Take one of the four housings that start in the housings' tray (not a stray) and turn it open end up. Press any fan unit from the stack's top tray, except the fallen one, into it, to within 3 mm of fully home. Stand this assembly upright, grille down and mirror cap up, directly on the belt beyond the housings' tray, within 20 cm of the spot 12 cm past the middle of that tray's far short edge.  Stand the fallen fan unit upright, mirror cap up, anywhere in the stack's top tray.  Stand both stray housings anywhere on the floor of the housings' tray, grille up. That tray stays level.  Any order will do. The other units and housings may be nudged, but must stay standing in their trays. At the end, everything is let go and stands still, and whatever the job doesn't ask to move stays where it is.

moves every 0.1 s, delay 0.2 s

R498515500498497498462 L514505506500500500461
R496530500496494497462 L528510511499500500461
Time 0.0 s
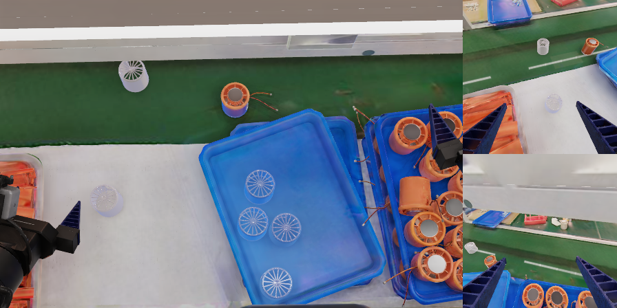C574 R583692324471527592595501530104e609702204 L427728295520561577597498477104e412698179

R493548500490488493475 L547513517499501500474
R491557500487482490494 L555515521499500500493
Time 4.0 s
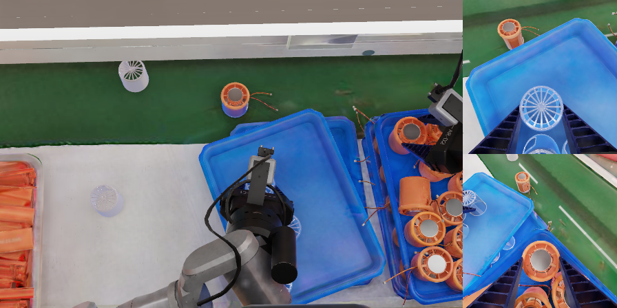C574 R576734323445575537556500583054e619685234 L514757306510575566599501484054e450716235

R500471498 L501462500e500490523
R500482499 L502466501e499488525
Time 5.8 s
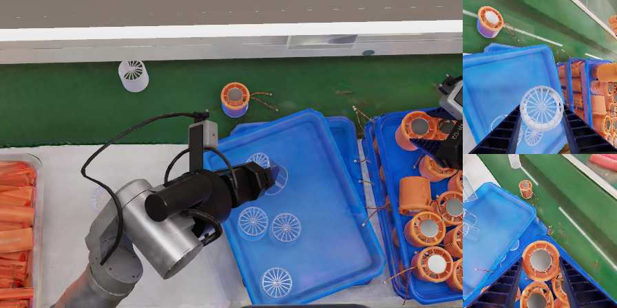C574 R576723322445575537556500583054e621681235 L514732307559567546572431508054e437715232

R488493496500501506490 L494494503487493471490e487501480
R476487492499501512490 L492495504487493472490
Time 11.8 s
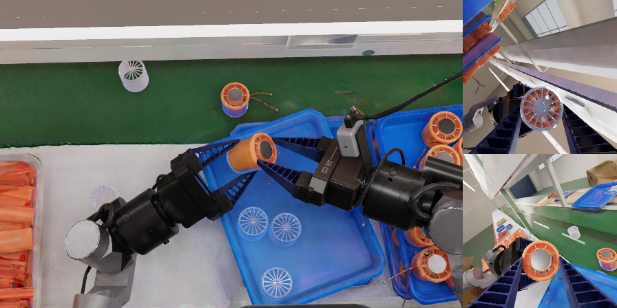C574 R512712309410516542544546577054e596711221 L508719310582478554444446563054e444720211

L503498499
L502499499500500500525
L502499498500500500525
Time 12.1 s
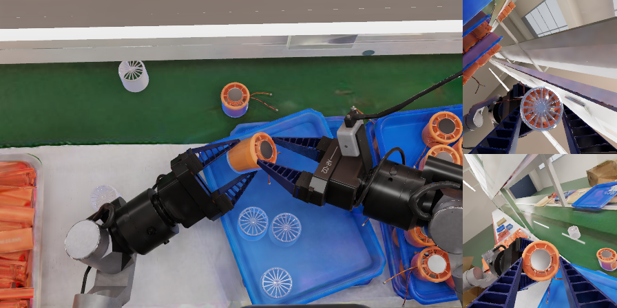C574 R512712309410516541544546577054e596711221 L508719310582478554444446563054e444720211

R510499503500504497490 L489499491500500500518
R521497506499508494490 L474501485500500501500e471494486
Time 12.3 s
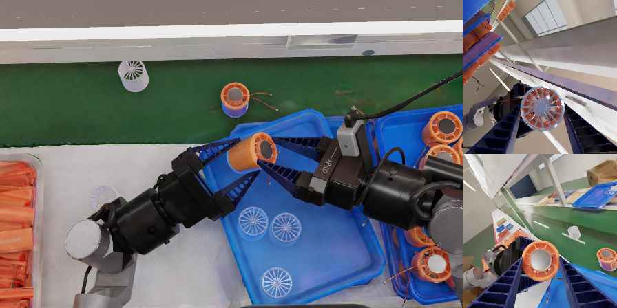C574 R512712309410516541544546577054e597711221 L509718310582478553445445563067e444720211

R525509512498517488490 L464508487503502513500e450488493
R524524516498524483490 L464517489506506526500
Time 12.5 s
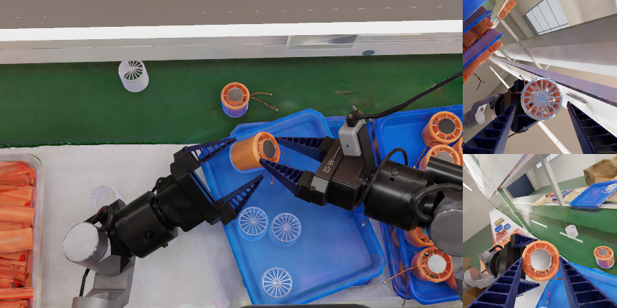C574 R514712310412519544548545575054e598710220 L506718308582478553445446563077e441720210

R520529513498525481490 L465518494509507530500
R519528513497525482490 L468518498510508531500
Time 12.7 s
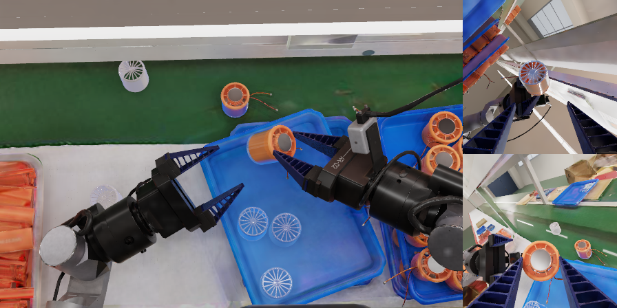C574 R521715314423530557564541565054e599710218 L499721305586487549454437563077e431717209

R519528519496526482490 L469519499509508531500
R518530523496525482490 L468518500509507531500
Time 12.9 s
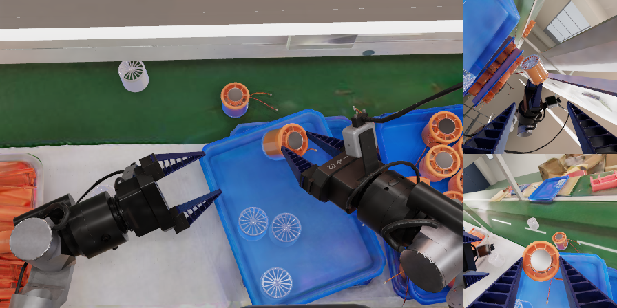C574 R526722317440541569580532551054e595712215 L492725303590503544473425560077e421713211

R512525537497521484490 L469518500509508532500
R510524548497519486490e471499546 L470518500510508532500
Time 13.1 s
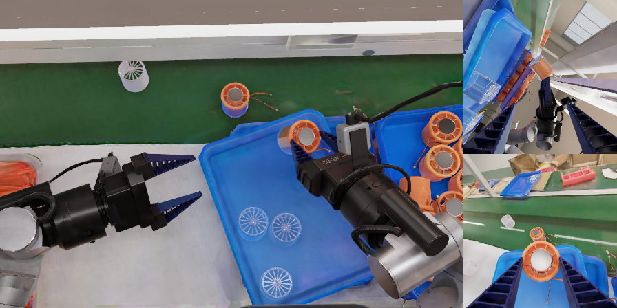C574 R532730323467552579594518528054e583717217 L484731303589525539500416555077e411706214

R505516556498513491490e486490556 L470518500510508531500e477476508
R502513558498507493490 L470518499509508531500
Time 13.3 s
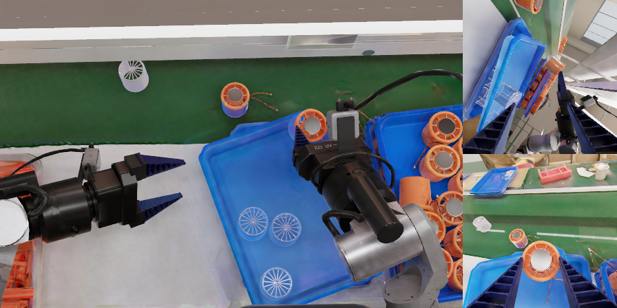C574 R535735333484556581599509513054e576717226 L477735303583543536523415548077e405701216

R504513558498506494490 L470517499509508531500
R503516555497506495490 L471517499509509531500
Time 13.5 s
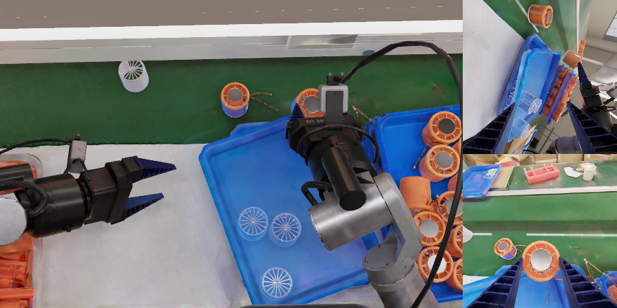C574 R535737341489558581599506509054e574716234 L473739303576555535539418542077e401697218

R503526535495504497490e498479538 L471517499509509531500
R502535517492502498490e505482527 L471517499509509531500
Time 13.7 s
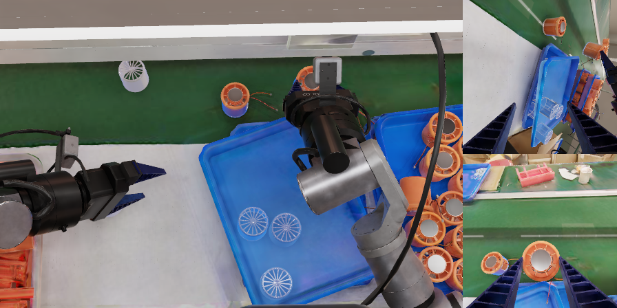C574 R536740353495559580600502505054e571712244 L466743303564569535560427534077e398692219

R505540505491501497490 L472517498509509530500
R501537502492500499490 L472517498509509530500
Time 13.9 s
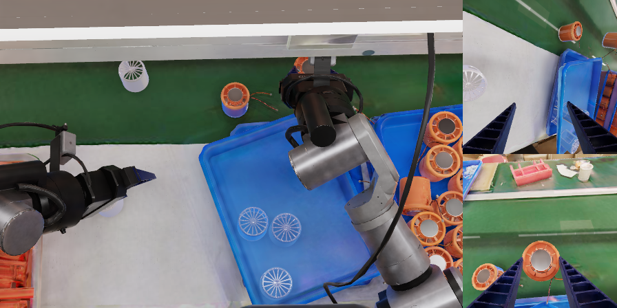C574 R536745359497563578600501502054e569708250 L459747303548579537577441525077e395688221

R500538499491500499490 L472517497509509530500
R501537499491500499490e496488515 L473517497508509530500e506509502
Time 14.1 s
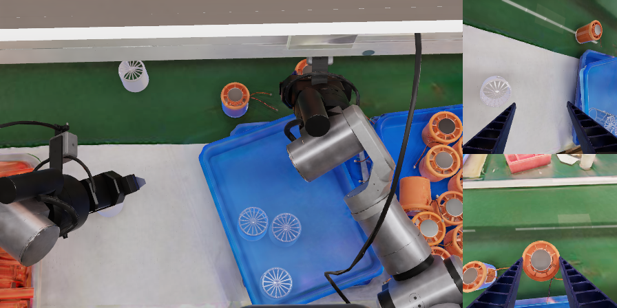C574 R536753360498567574600500502054e569706254 L452751303532586540590459517077e394686222

R500527500495500500490e500490512 L480514498507507524500e507512501
R505519501 L487511498505505518500
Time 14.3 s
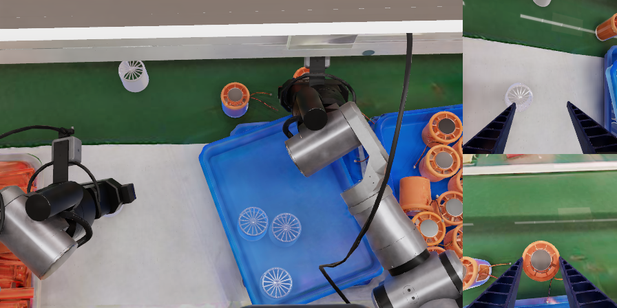C574 R536761360498572569600501502054e568705255 L445755303514588545598480509077e395686223

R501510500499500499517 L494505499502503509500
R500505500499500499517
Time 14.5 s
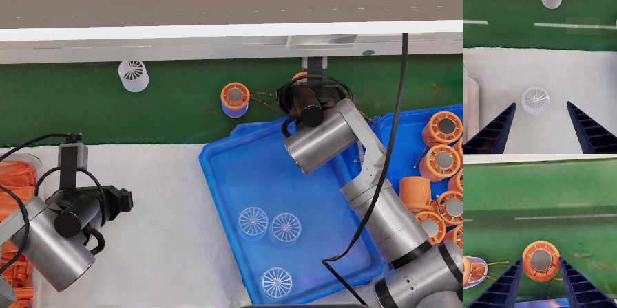C574 R536766360498574568600501502054e568703258 L441758303502587549600496504077e396689223

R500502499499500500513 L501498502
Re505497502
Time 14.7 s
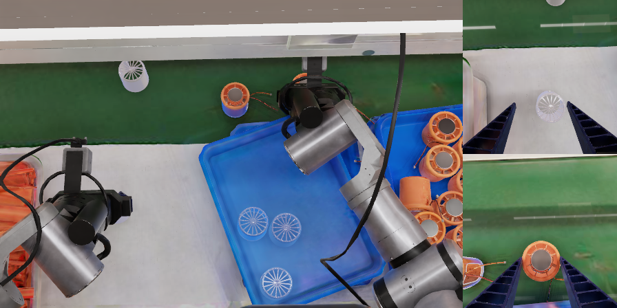C574 R536767360499574567600500502062e567703258 L440759302498587549600501502077e397689223

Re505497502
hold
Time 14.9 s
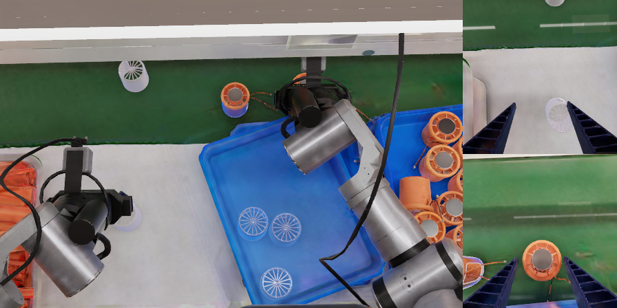C574 R536768360499575567600500502069e567702258 L440759302498587549600501502077e397689223

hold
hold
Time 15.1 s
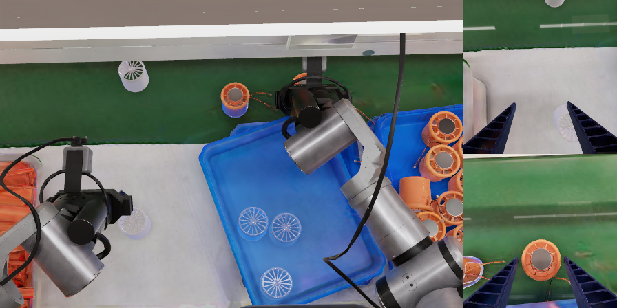C574 R537768360499575567600500502069e568702259 L440759302499587550600501502077e397689223

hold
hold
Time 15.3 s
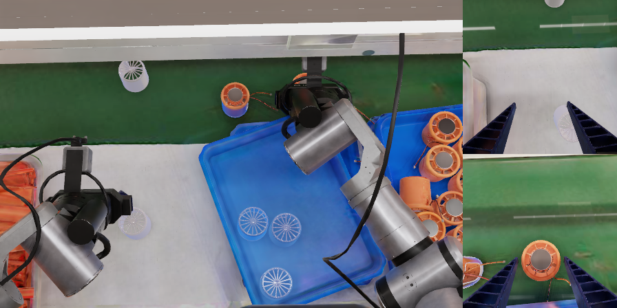C574 R537768360499574567600500502069e568702259 L440759302499587550600501502077e396689223

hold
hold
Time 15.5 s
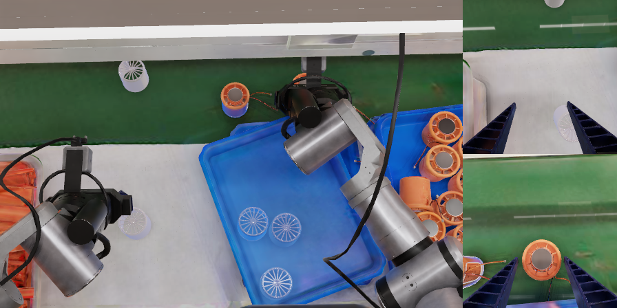C574 R536768360499575567600500502069e568702259 L440759302499587550600500502077e396689223

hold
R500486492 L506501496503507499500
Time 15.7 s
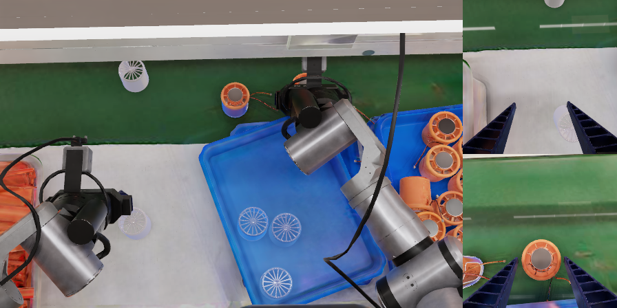C574 R536768360499575567600500502069e569702258 L440759302499587550600500502077e396689223

R501473484 L511503492505514499500
R501463477 L515506485505521498500
R503458472 L520506483507526498500
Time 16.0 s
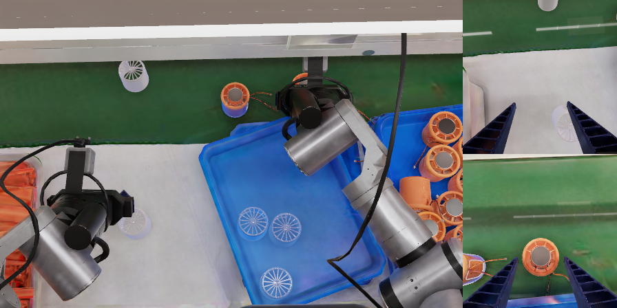C574 R537763357499575567600500502069e571703257 L443758302505584553600500492077e394687220

R511460463499500500484 L520507481507527498500
R519465457498500499484 L521508480507528498500
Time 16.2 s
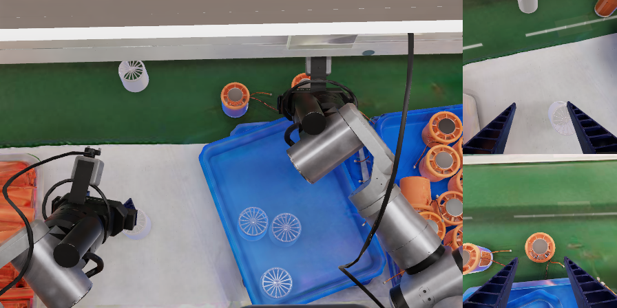C574 R537757352499575566600500502069e575704255 L446759300514582556597499477077e393684217

R525470452498501499490 L516512483506524498500
R526471451498501499500 L513518484505520498500
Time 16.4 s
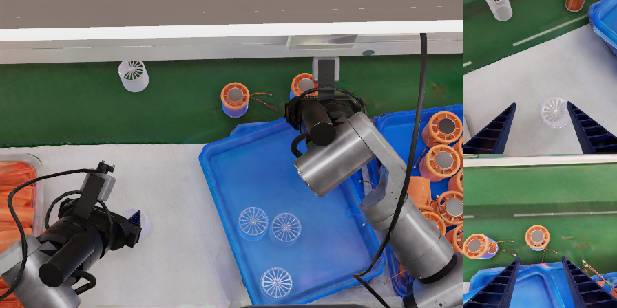C574 R540749344500576565600499502059e580705252 L451759296527578556590499457077e390680215

R528473450496501499500 L506527491502511499500
R529473451496502499500 L500532497
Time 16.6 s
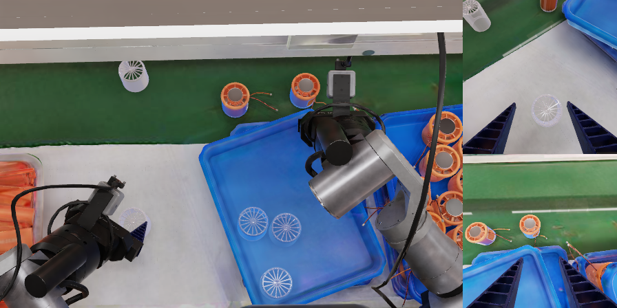C574 R545743334501577564600498501054e585706248 L455762293538575554582500442077e389677214

R534476453494503497500e531488493 L500526499e509520496
R538480454491503496500e556455509 L499518499e507515495
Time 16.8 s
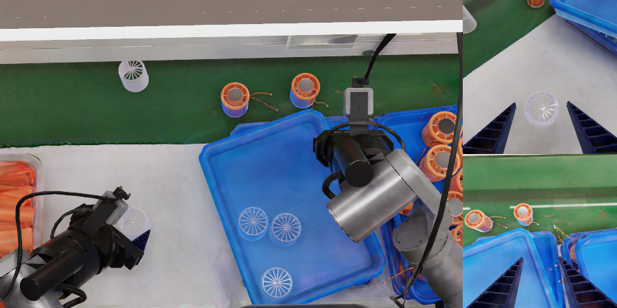C574 R550738323502579561600497500054e591706244 L456767292542574553578500437077e389678214

R545482460488504494500 L498509499500499500461
R550484464486505491500 L499503499500499500461
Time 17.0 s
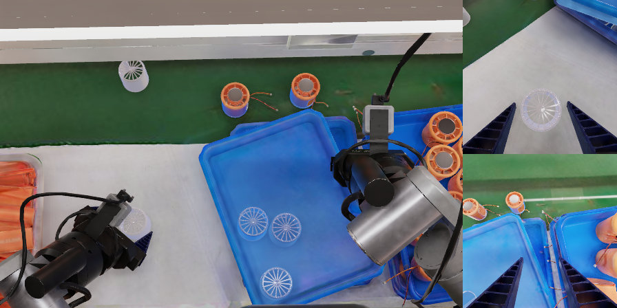C574 R557734313505583556600496498054e599701243 L456772292542574552578501437077e391682214

R540489474488504493500e532447507 L500501499500500500473
R531493482490503494500e520462502 L500501499500500500486
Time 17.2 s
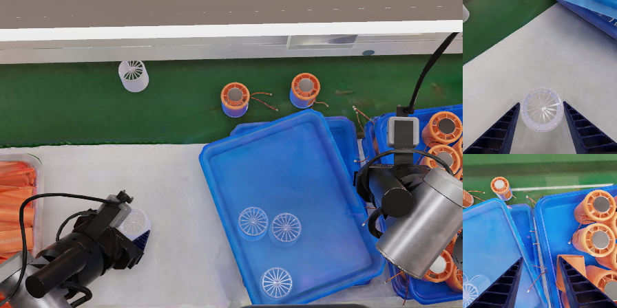C574 R566731304510588547600491495054e611689245 L455773292542574553578501437059e391683213

R516498491494502497500 L500501499499500500486
R505499499 L500501499499500500486
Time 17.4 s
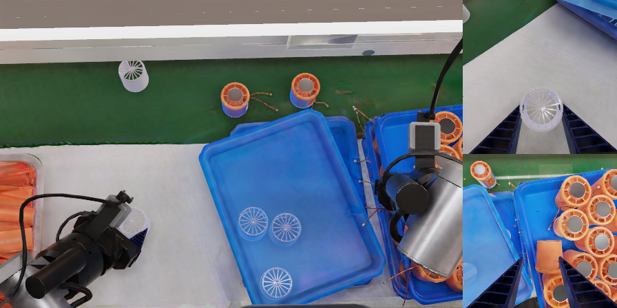C574 R574729299515591539599487494054e617679246 L455773292542574553578501437053e392683213

L500485500
L500469500
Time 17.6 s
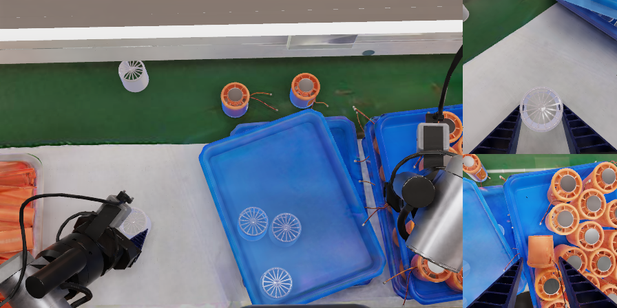C574 R576728297517592536599485493054e618675246 L456773291542574553578500437053e391683213

Re505485502 L501462501
Re507480502 L502464499
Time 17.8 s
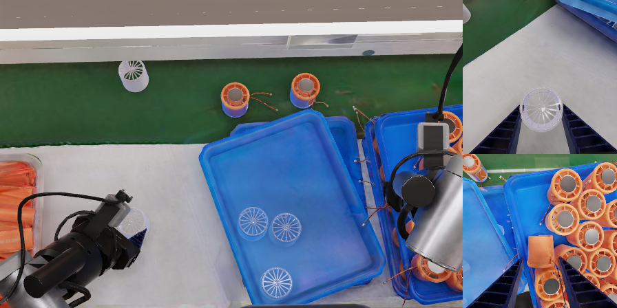C574 R576728297517592536599485493054e619674247 L455767292542574552578500437053e390679214

R503499501 L501479499
L501493499
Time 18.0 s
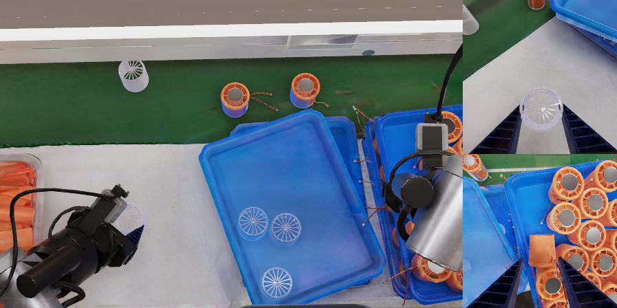C574 R576728297517592535599485493054e619673247 L455762292542574552578500437053e388676214

L500501498
hold
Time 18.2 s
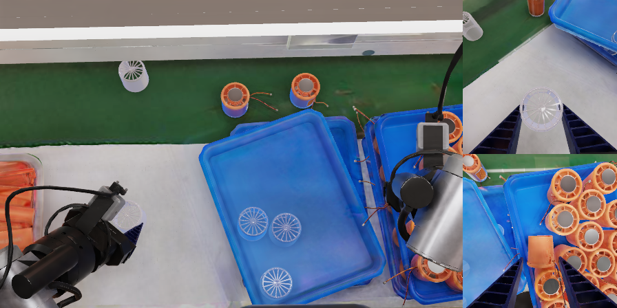C574 R576728297517592535599484493054e620671247 L455758292542574553578501437053e387673214

hold
hold
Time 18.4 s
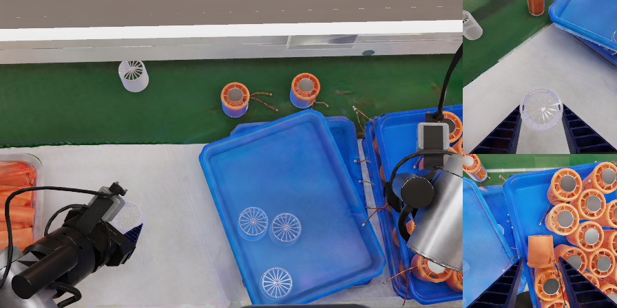C574 R576728297517592535599484493054e620671247 L455758292542574552578501437053e387673214

hold
hold
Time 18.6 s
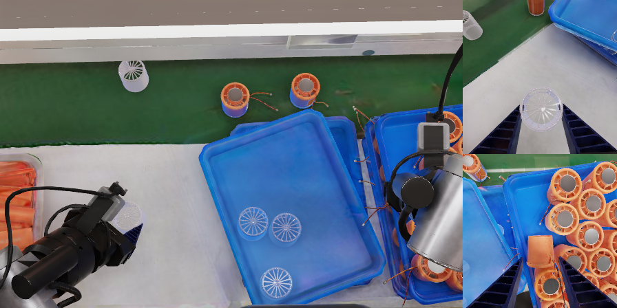C574 R576728297517592535599484493054e620671247 L455758292542574552578501437053e387673214

hold
hold
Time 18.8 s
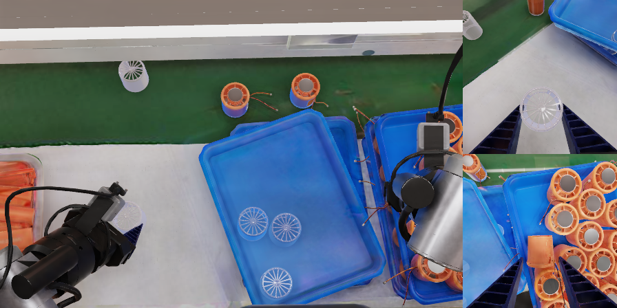C574 R576728297517592535599485493054e620670247 L455758291542574552578500437053e387673214

R504509505499500501500 L509490504
R509518510497500502500 L517480509500499500490
R509520507497501501500 L533469519502498500490
R505517503e503491500 L543466524
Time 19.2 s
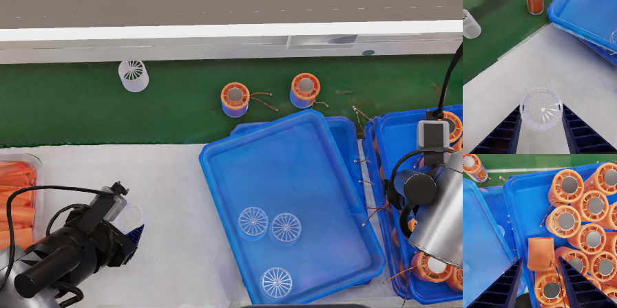C574 R577730299515592535599486494054e620671246 L457757292541575552578500438053e388674215

R501516501e502490502 L552471528502499499490
R503514502 L554481530501498499490
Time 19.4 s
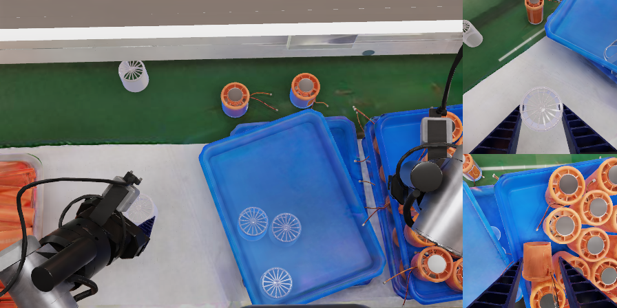C574 R579734300515593533599486493054e621670245 L464751295540575553580500440053e390678219

R500512502 L557492530501498499490
R499511501 L556497531501498500490e552540541
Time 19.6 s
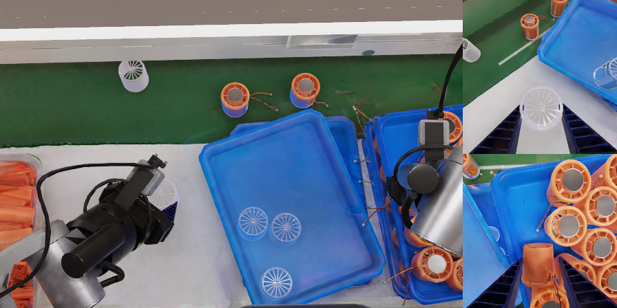C574 R579737301515593533599486493054e621669246 L474746300539575554581500441053e395686226

R499509501 L553504528500498500490e554533535
R499508501e499497503 L550507527501498500490
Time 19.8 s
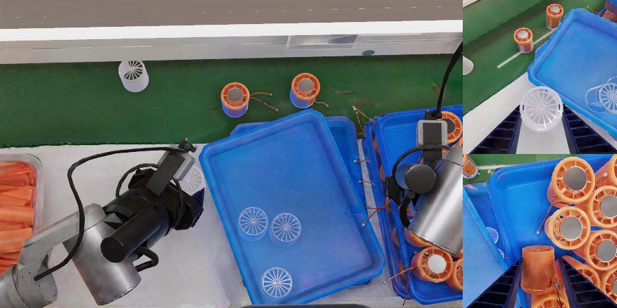C574 R579740301515593533599486493054e621670246 L489745307538574555582500443053e408696237

R499507501e500495503 L530521517
R501504501 L512532507
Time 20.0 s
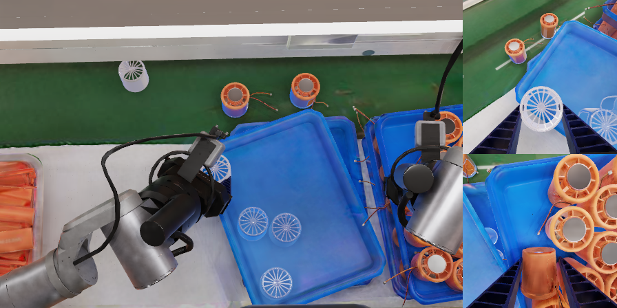C574 R579741301515593533599486493054e621670246 L497746311538574555583500443053e415701241

R501502500500500500480 L500530502
R500501500500500500480 L499522499
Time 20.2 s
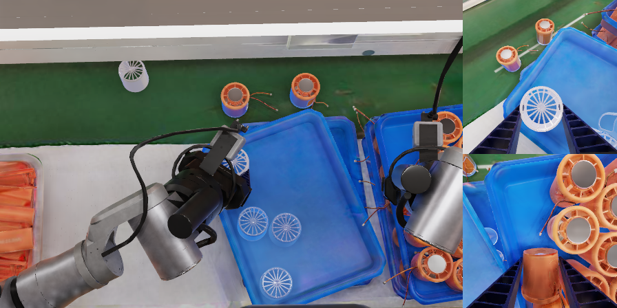C574 R579742302515593533599486493054e621669246 L503750314538573556583500444053e421704243

R500500500500500500488 L499510501500499500516
R500500500500500500488 L500505500499499500516
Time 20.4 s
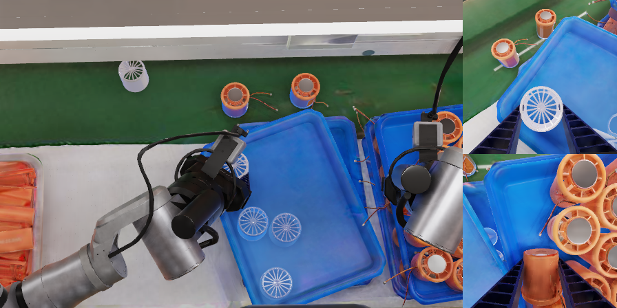C574 R579742302515593533599486493047e621669246 L503756314538574556583500444053e422705242

R500501500500500500488 L500501500500500500512
L499500501
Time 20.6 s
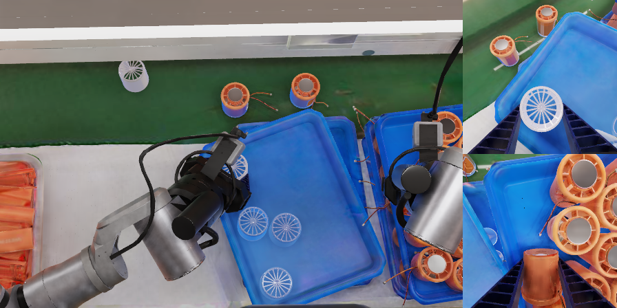C574 R579742302515593533599486493047e621669246 L503758314537574556583500444060e423705241

R499492501 L500485501
R497483502 L500470501
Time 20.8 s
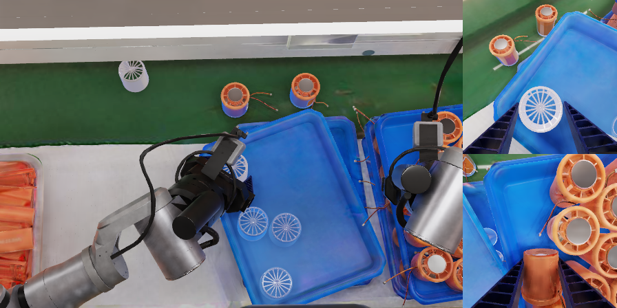C574 R579742302515593533599486493047e621669246 L503758314537574556583500445067e423705241

R493473505e498484511 L489464515501498500511
R490469504e496481514 L476469527502496500511
